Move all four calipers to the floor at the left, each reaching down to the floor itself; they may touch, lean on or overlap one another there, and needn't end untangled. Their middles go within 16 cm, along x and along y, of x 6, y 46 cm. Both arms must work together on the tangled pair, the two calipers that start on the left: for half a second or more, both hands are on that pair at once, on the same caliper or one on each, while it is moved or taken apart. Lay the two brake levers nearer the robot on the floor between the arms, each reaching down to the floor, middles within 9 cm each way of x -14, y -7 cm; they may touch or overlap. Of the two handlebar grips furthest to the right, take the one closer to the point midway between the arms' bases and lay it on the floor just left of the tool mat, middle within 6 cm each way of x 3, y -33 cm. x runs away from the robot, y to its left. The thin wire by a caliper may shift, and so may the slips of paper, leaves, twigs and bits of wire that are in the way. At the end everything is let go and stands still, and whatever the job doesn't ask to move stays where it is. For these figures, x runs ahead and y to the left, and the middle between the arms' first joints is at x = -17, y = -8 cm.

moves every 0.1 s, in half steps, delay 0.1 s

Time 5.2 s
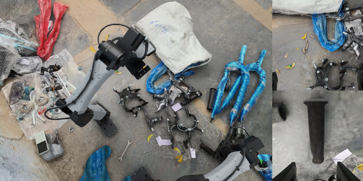C574 R597744241498600500437499422049 L504691334535590527559500420098

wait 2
R501516498
R502532497
R504554495
R503572492
R504562495
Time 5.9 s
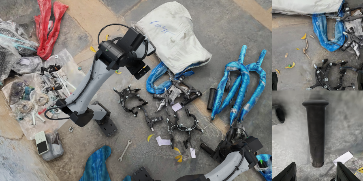C574 R597747240498600500436498423049 L504691334535590527559500420098

R507554500501496498500
R509546501
R504546501
R501546498
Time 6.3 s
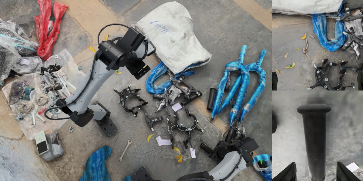C574 R598755240498600499436498423049 L504691334535590527559500420098

R500534500
R500528500
R498526499
R497530498
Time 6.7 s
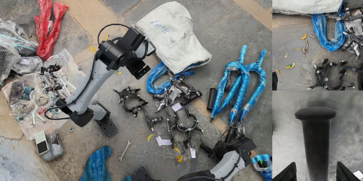C574 R599759240499600500436499423049 L504691334535590527559500420098

R495532496
R495534496
R495528496
R495522496
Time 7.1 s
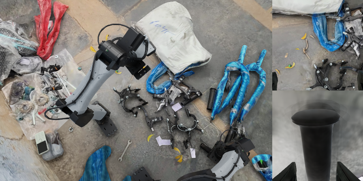C574 R598762240498600500436499423049 L504691334535590527559500420098

R496516499
R494514498
R492514497
R491514496
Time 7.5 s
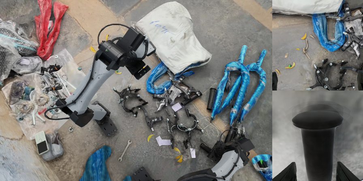C574 R599762240499600500436499423049 L504691334535590527559500420098

R492512497
R497506498
hold
hold
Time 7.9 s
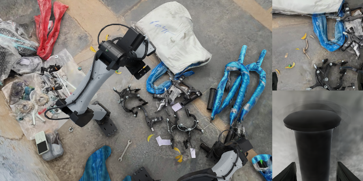C574 R598764240498600500438499422049 L504691334535590527559500420098

hold
hold
hold
hold
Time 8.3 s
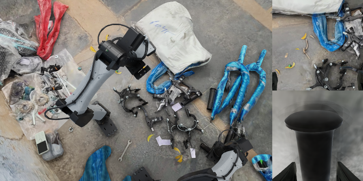C574 R598764240498600500438499422049 L504691334535590527559500420098

hold
R500500500500500500460
R499500502500500500460
R499500502500500500469
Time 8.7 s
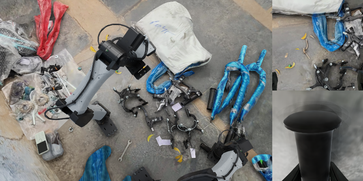C574 R598764240498600500438499422029 L504691334535590527559500420098

R499500502500500500472
R499500502500500500472
R499500502500500500472
R499474502
R499450502
R499428502
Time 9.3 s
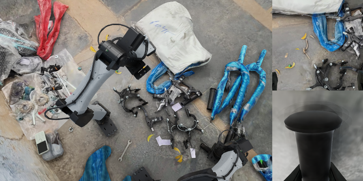C574 R598764239498600499438498422029 L504691334535590527559500420098

R505410504
R506414505
R503424502
R499444502
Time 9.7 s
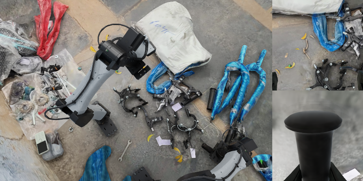C574 R598755240496600499438497422029 L504691334535590527559500420098

R499458502
R503462502
R506464505503500492490
R508464506503500492490
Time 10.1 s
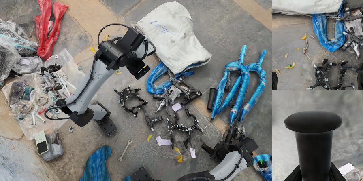C574 R597755239494600498438495422029 L504691334535590527559500420098

R510464507504500491490
R511466505503500492490
R508478503502500494490
R502492501
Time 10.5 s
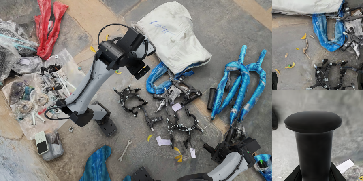C574 R598750240498600499438498422029 L504691334535590527559500420098

R498504499
R498506499
R500504497
R500506497
R500504497
R498504499
R498504499
R500504497
R500504497
R498504499
R481504489
R462504477
R441502465
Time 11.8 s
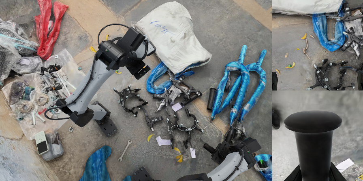C574 R595751238496600498438496422029 L504691334535590527559500420098

R435490463
R437488461505500494490
R438490462505500494490
R439496461504500495490
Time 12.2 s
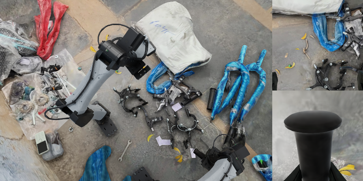C574 R584750232496600498438496422029 L504691334535590527559500420098

R438498460
R436498458
R435500457
R435508460
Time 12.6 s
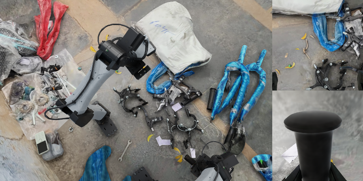C574 R572750225497600499437497422029 L504691334535590527559500420098

R437518461
R459518475
R477528484
R491536491
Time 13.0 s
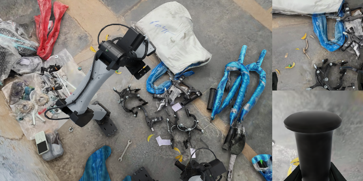C574 R562752219497600499437497422029 L504691334535590527559500420098

R493542492
R496536495
R504528501505498494490
R510524503505498494490
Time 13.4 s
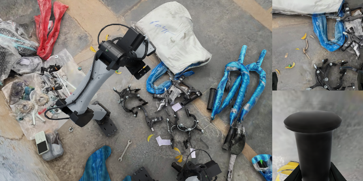C574 R559759217496600498437496422029 L504691334535590527559500420098

R509520504505498494490
R509520504504500495490
R508522503
R506522502
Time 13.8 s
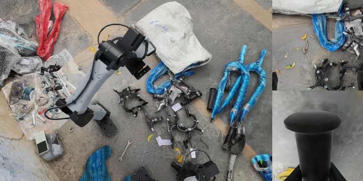C574 R559761217498600499437498422029 L504691334535590527559500420098

R503520502
R503516502
R503510502
R503508502
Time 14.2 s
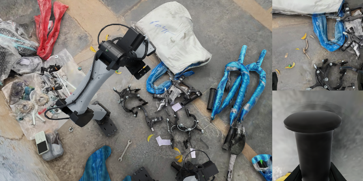C574 R560763217499600499437499422029 L504691334535590527559500420098

R502508501
R500508500
R498506499
hold
